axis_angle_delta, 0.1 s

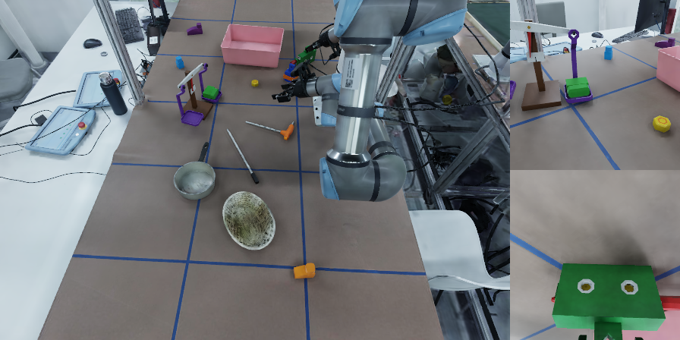R 129 -345 103, 50 -50 -71, 72 70 1, 46. L 308 74 148, 73 -44 -52, -51 -86 0, 77. Camera 366 1136 1015, 2 -59 -81, -100 -4 0

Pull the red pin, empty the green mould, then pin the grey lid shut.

right position: 0.7 -0.8 -0.7; rotation: -0.04 0.69 -0.72 0.5; gripper: 4.6
left position: 0.0 0.0 0.0; rotation: 0.19 -0.97 -0.16 0.1; gripper: 7.6
